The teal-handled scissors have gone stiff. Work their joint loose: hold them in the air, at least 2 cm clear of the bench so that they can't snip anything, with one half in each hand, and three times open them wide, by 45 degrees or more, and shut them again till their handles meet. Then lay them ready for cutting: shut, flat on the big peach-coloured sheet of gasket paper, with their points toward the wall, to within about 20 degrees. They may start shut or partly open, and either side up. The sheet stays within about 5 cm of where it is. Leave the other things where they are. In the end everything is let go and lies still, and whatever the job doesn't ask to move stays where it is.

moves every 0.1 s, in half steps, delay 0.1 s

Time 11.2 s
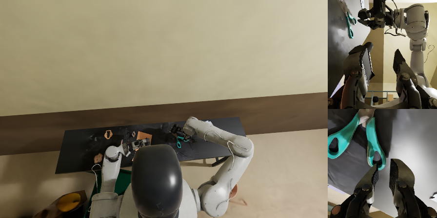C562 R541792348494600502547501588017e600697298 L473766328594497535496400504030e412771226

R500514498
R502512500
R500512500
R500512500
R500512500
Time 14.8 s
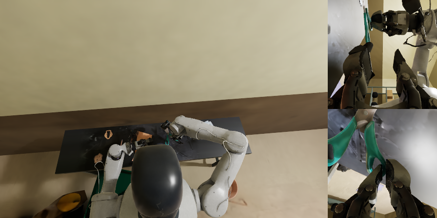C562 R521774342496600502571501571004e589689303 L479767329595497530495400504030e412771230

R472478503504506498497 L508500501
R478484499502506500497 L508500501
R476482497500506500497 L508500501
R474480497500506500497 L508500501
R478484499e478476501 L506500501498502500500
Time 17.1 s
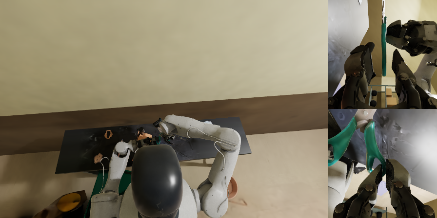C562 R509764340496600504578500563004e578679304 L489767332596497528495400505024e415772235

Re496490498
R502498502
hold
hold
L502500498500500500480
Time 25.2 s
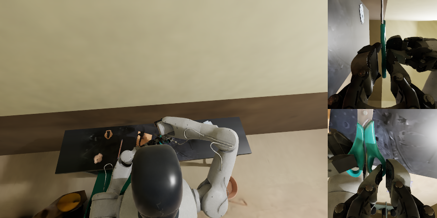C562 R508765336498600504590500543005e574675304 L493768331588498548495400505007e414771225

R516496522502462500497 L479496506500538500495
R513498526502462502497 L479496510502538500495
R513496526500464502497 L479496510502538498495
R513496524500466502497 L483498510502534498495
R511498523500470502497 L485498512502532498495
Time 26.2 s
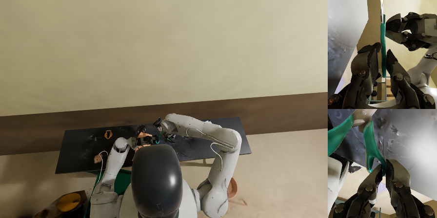C562 R510765342496600504575501566005e575673302 L489767332598497522495400505006e407768242

R489498487500516500497e501510506 L509500495498480500495
R485498488500524500497 L512500499498474500495
R486500484498522500497 L513500495498476500495
R491500491500512500497 L506500499498486500495
R491500493500510500497 L506500499498488498495
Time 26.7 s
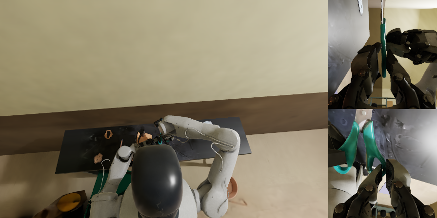C562 R509764338497600504587500550005e574674303 L492767331591498540495400505006e411770230

R487500492500516500497 L508500501500482500495
R487500490500518498497 L510500499498480500495
R489500491500512498497 L510500499498484498495
R493500495500506500497 L506500499498490498495
R493500495500504502496e487480492 L504498500
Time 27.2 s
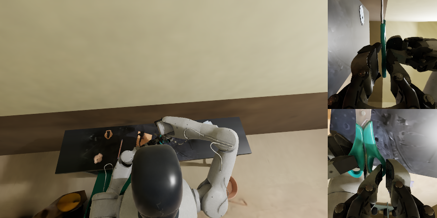C562 R508764337499600505592499539005e573675304 L493767331585498552495400504006e414771223

R493498495e487480492 L504498500
R494494497 L506496499
R492496497 L504496498
R492498497 L504496498
R492498497 L504498498
R492498497 L504498498
R492498497 L504496498
R492496497 L504496498
R492496497 L504496498500498498517
R492498497 L504496498500498498517
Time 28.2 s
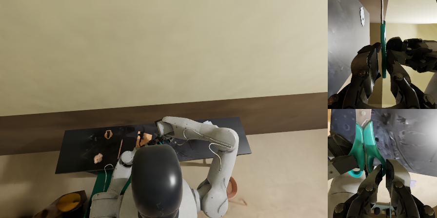C562 R508765336499600505593499537005e572673303 L493767331584498554495400504008e415771222

R494498497 L504498498500500498512
hold
hold
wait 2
L476498485500500500508
L449498468500500500508
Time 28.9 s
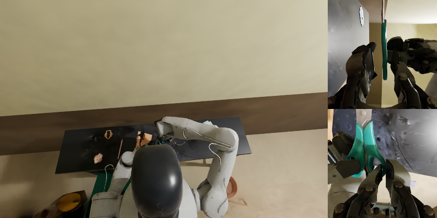C562 R507764336498600505593500537005e572672303 L493767330584497553494400504023e415771220

L437502473500482502505
Re487480492 L440500483498466502500
R483500492500502500496e474480495 L437496489498468500500
R471502487502504498496 L430492496500474500500
R464504482500504500496 L432492500500476502500
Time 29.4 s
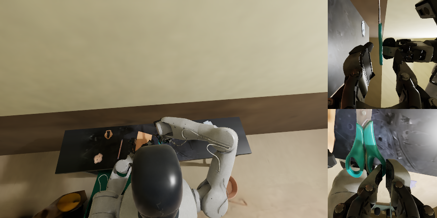C562 R505764335499600505593499536005e569670302 L478765326572497569493400503029e413766206

R454510477498506500496 L433490502498478502500
R445514474498506502496e447496504 L429488506498480500500
R441518469498504502496e441492501 L427488508500482500500
R465512486 L451494505500488502500
R465516486500504500496 L451494506500490502500e512496487
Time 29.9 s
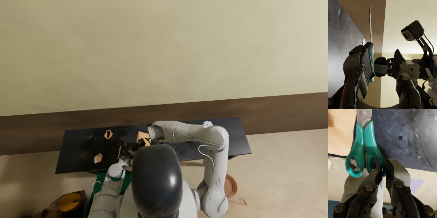C562 R494767329498600505595500532005e558671304 L461762327559498581493400502029e413763198

R454524479500508500497 L439490509500486500500e512496487
R443528469498506500497e439504501 L426486512500484500500
R462520478e449486490 L453492505500490500500
R469522488502504500497 L453492507500490502500
R459530487502508500497 L439488509500488502500
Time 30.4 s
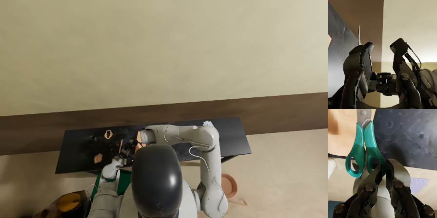C562 R484771324498600505596500528005e548672304 L447760329550497586493400501029e414762196

R451538474498506500497e444516500 L426484514500486502500
R466526480e451496488 L453492509500492502500
R473530489502504500497 L455492509500492502500
R467540490502508500497 L440488511500490500500
R466546480498506500497e447516492 L434486513502490500500
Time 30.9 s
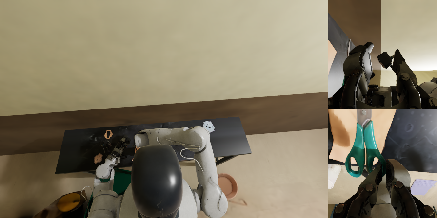C562 R474779320498600506597500523005e538676304 L433756332542498591492400501029e413761196

R474534483e450498482 L453490509500494502500
R486532498 L477496505
R490532503 L494498501e506504503
R492532497 Le508504501
R494526497e473502489
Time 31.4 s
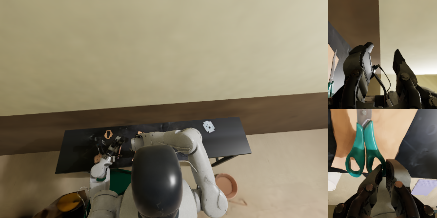C562 R469787317498600505598500521005e529679303 L425755333539498592493400501029e412762197

R494522499e473496487
R498516504
R496514504
R496516502
R496516502
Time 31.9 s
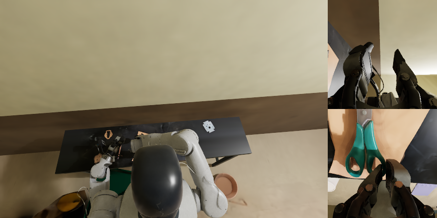C562 R468792316498600505598500522005e525680302 L425755333538498592493400501029e413762197

R496514502
R498510502
R500506502
hold
hold
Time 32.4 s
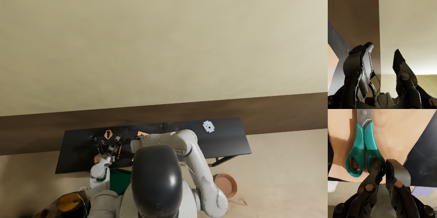C562 R467794315499600505598500522005e525682302 L425755333539498592493400501029e413762197

hold
hold
hold
hold
R500500502500502500514
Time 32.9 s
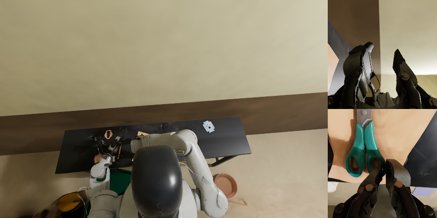C562 R467794315498600505598501521005e524682302 L425755333539498592493400501029e413762197

R500498502500502500507
hold
hold
hold
hold
